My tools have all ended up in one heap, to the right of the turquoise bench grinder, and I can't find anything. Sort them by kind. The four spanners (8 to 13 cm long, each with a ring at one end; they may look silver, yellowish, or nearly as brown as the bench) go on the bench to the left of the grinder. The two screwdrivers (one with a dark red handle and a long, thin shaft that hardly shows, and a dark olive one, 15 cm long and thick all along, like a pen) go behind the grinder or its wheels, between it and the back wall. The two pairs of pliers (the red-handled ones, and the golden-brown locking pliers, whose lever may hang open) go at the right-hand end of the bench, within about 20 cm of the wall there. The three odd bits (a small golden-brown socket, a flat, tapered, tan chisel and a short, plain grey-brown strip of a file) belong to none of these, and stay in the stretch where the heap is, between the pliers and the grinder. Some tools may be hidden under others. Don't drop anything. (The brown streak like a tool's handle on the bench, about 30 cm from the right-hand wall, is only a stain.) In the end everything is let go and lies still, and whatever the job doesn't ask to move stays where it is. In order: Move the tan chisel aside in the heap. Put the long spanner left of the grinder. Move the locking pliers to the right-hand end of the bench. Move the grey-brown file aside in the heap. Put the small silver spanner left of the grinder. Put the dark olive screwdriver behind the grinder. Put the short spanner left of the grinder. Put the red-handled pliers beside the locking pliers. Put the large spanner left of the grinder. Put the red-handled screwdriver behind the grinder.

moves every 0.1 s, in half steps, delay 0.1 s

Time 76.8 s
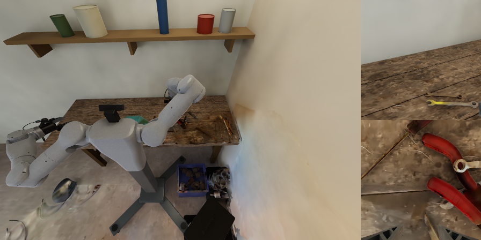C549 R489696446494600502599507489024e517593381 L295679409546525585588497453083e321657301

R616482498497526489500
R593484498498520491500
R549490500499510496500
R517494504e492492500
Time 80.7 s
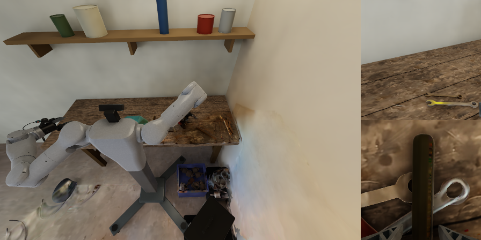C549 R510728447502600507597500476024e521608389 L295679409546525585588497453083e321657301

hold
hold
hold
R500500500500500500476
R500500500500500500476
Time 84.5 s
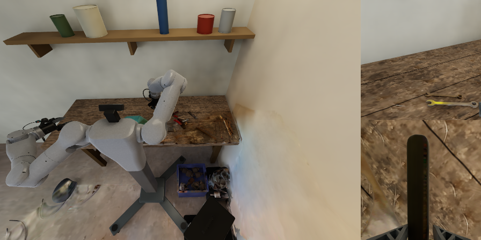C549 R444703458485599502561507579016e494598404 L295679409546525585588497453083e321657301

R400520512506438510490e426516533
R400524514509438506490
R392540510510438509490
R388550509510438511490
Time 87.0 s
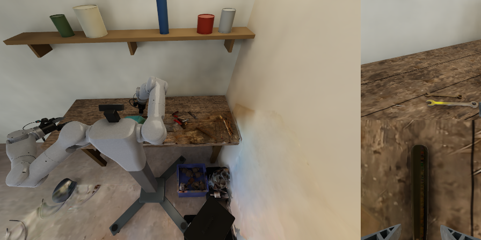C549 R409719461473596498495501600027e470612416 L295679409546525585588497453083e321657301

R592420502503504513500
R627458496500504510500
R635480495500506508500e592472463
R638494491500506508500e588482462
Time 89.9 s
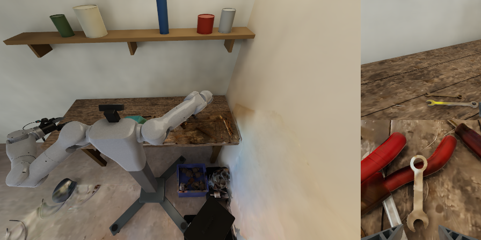C549 R512721454439579502502499600024e524627394 L295679409546525585588497453083e321657301

R464550495
R478528497
R491510496e489498512
Re492496508
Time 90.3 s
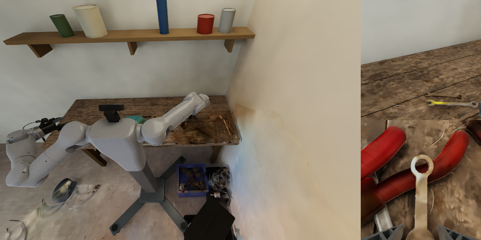C549 R507727454438578501502500600024e522630397 L295679409546525585588497453083e321657301

hold
hold
hold
hold
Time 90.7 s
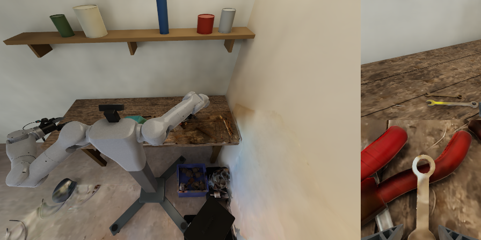C549 R507727453439579501501500600024e521630397 L295679409546525585588497453083e321657301

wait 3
R498504500
R496506501
R494508499
R495510497
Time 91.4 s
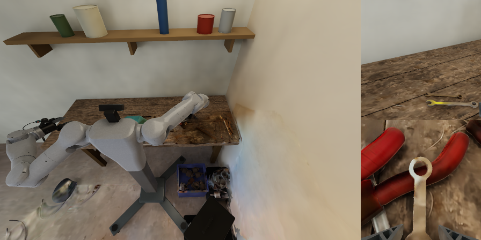C549 R506728454439579501502500600024e521630398 L295679409546525585588497453083e321657301

R495510497
R495510497
R495510497
R495510497
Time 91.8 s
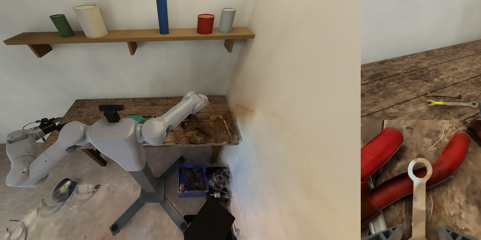C549 R506729454439579501502500600024e521630398 L295679409546525585588497453083e321657301

R495510497
R497508497
R499504498
hold
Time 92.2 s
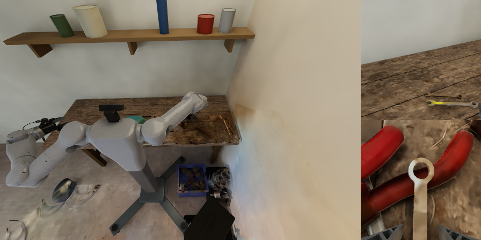C549 R505730454439579501502500600024e520631399 L295679409546525585588497453083e321657301

hold
hold
R500502500500500500476
R500502500500500500476
R500500500500500500489
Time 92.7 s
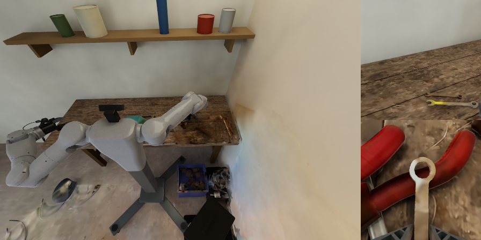C549 R505730454439579501502500600009e520631399 L295679409546525585588497453083e321657301

R500500500500500500492
R500500500500500500492
R500500500500500500492
R500480500
R500460500
R500426502
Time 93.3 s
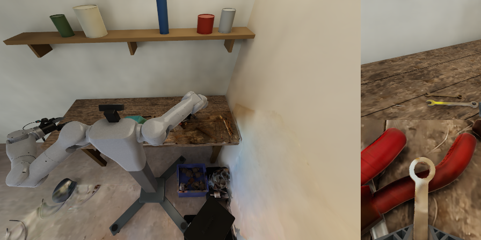C549 R504727453439579500501500600009e521628397 L295679409546525585588497453083e321657301

R501406502
R500402506
R500412506
R501448504
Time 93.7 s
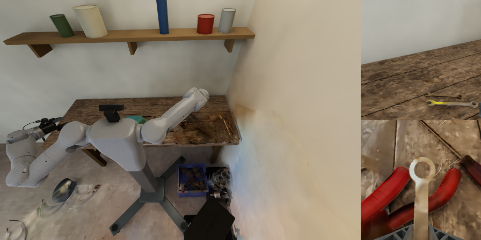C549 R504712453439579500501501600009e523620393 L295679409546525585588497453083e321657301

R501480502
hold
hold
hold
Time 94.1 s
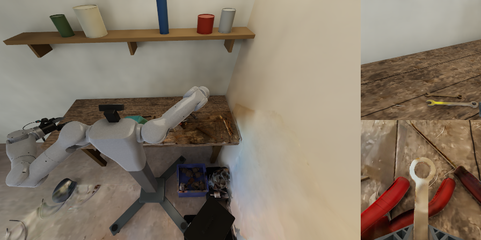C549 R504708454439579501501500600009e524616391 L295679409546525585588497453083e321657301

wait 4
R475498502500504500492
R449498506
R412494507500506502492
R388492511500510500492
R372490509502508500492
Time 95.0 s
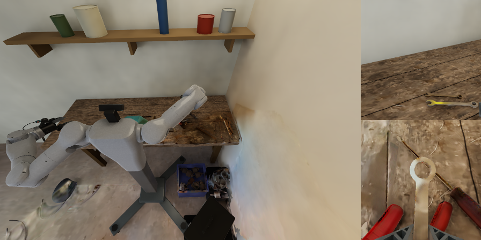C549 R490708456439579505509500600009e522612391 L295679409546525585588497453083e321657301

R368488508502506500492
R364490507500506502492
R364490509501506502492
R364494507502504500492
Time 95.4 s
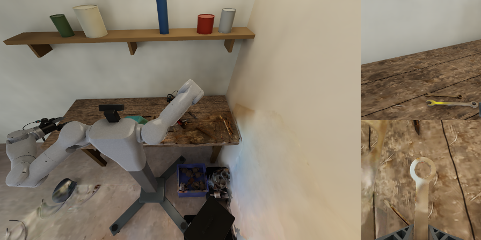C549 R467707458439579510516499599009e517606394 L295679409546525585588497453083e321657301

R365496505500504500492
R363498505500506502492
R363500503500506502492
R363502503500508502492
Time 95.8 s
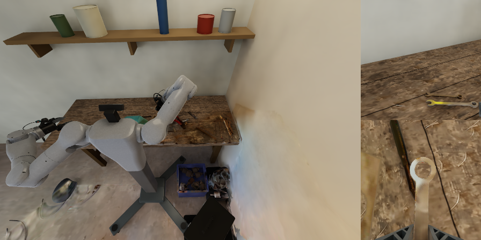C549 R438705461439578516524499597009e506604401 L295679409546525585588497453083e321657301

R363502503500508502492
R364504501500508502492
R361506503500508502492
R361506503501510502492
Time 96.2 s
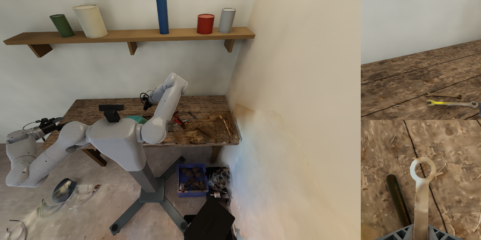C549 R412705464440577522532499595009e493605408 L295679409546525585588497453083e321657301

R361506504501510504492
R361510503501512504492
R363512505501516504492
R360516498500512506492
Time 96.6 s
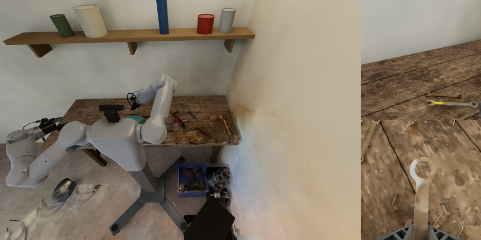C549 R387706467441575530544499590009e477611414 L295679409546525585588497453083e321657301

R360516500500508506492
R362528499501508504492
R364538499501508504492e381556499
R389568491499504504492e390568493
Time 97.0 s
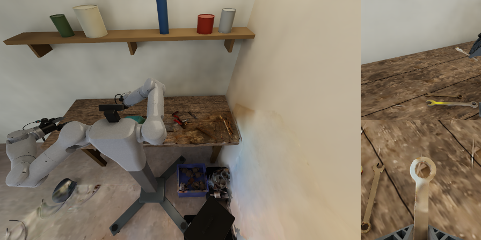C549 R361710468441572535551500586009e459621417 L295679409546525585588497453083e321657301

R416590491
R451590490
R469574490
R485552494
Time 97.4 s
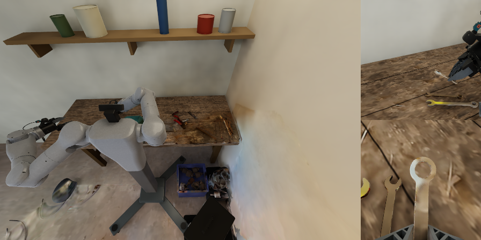C549 R350726468440572536551500586009e445632415 L295679409546525585588497453083e321657301

R493538496e476522490
R495520495500502500514e483506494
R497508497500500498510
R500506494500500500507
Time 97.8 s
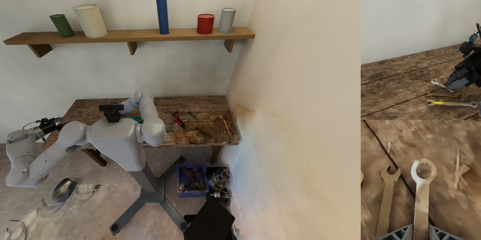C549 R349730468441572536552500586018e442636414 L295679409546525585588497453083e321657301

R499502498
R499504496
hold
hold
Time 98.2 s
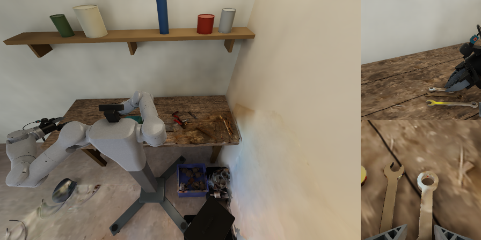C549 R349730467440572536552500586018e442635414 L295679409546525585588497453083e321657301

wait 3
R506474501
R512450501
R521410507499502498500
R527388507495504495500
R558390508495506495506
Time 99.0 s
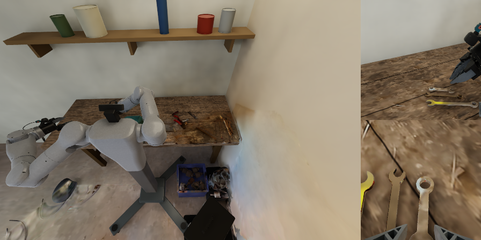C549 R352720466442574535553501585018e446627415 L295679409546525585588497453083e321657301

R590408504495508495506
R619442501495508495506
R626460498495506495500
R635478496495506495505e583438481
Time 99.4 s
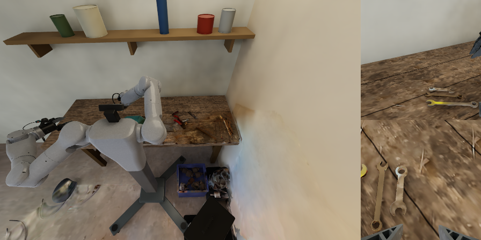C549 R373706465447578534556503582025e462609413 L295679409546525585588497453083e321657301

R635482496495508495500e580444475
R637484495494508492506
R633482494493508494500
R633480496495508495505
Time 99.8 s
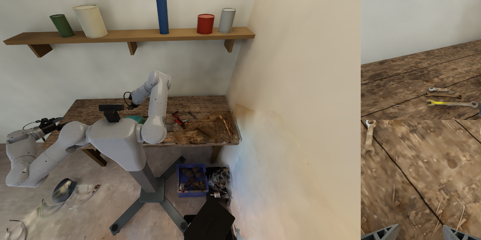C549 R396704464452582532560503580031e476600410 L295679409546525585588497453083e321657301

R633482494495508495500
R632482492495508495505
R632484490495510495500
R631484487495510495505
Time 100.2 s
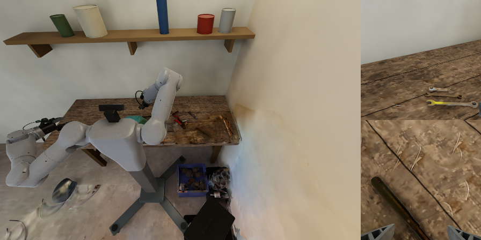C549 R423702462458585531563504577036e491594402 L295679409546525585588497453083e321657301

R630484483497508495500
R629484479497508495505
R628484476495510495500
R627484472495510495505
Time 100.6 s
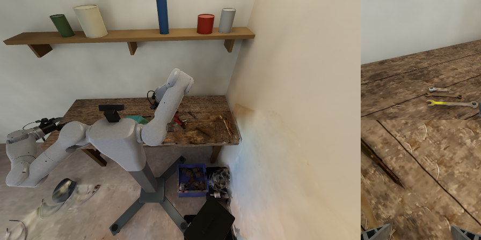C549 R449700457463588530567503574042e504590391 L295679409546525585588497453083e321657301

R625486469497510495500
R623486463497510495505
R619488460495510495500
R616488455495510495506
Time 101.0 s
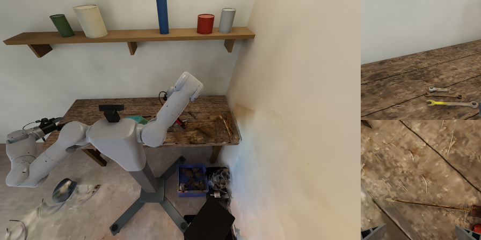C549 R475699450470591528571502570047e514588378 L295679409546525585588497453083e321657301

R615490450497510495500
R612490446497510495506
R607490442498510493500
R587492449498508493500
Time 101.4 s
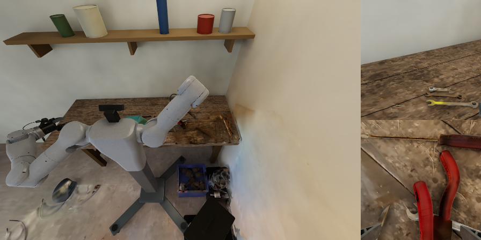C549 R498698439475593526576501565054e517586365 L295679409546525585588497453083e321657301

R568494457497506495500e504494458
R536494478e504500474
R509494496
R500496502
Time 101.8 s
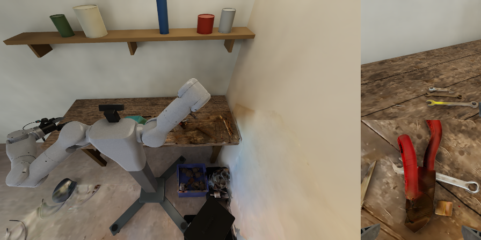C549 R509698432479594525578500563055e518584359 L295679409546525585588497453083e321657301

hold
hold
R495518505
R492540508
R483572510498498500500
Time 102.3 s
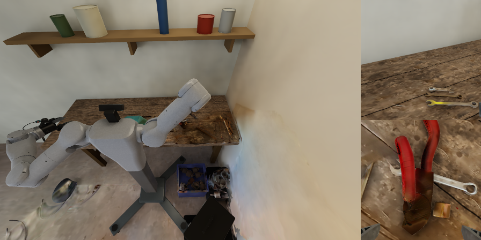C549 R509700433479594526578500563055e519586360 L295679409546525585588497453083e321657301

R481590512496498499500
R477592509
R480586507496498499500
R484574508
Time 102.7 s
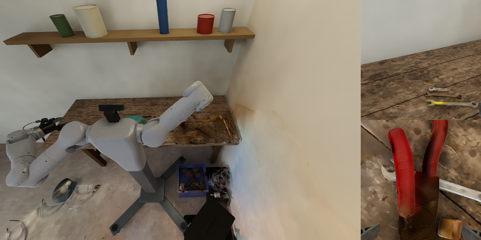C549 R506715436480595525577499563055e524594369 L295679409546525585588497453083e321657301

R484564506
R491538504
R496516499
hold
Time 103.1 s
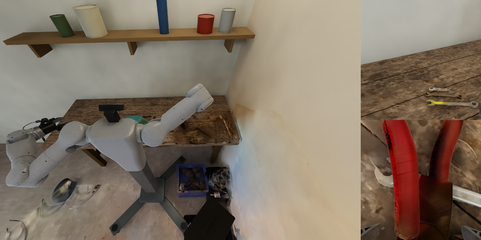C549 R504725437480595524577500564055e527602375 L295679409546525585588497453083e321657301

hold
hold
R500504502
R497506503
R497508503
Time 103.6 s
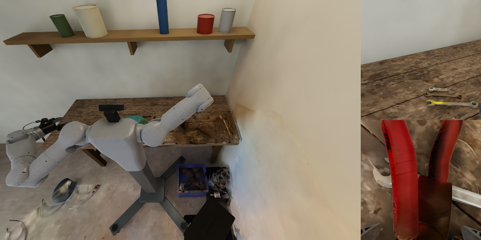C549 R504726437481595524577500564055e527602375 L295679409546525585588497453083e321657301

R500506502
R500508502
R498508501
R498510501
